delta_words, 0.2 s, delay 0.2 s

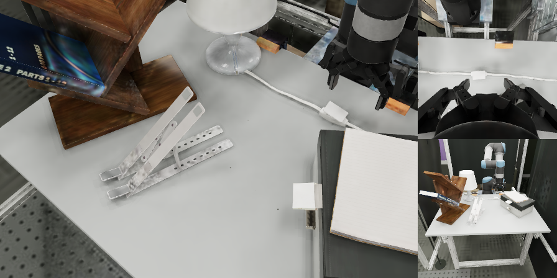R 235 586 541, 0 100 0, 79 0 -62, 85. Camera 675, -5 79 61, 100 7 0

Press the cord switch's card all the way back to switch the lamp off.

R left 1 up 3 near 1 tipaway 0 close 1
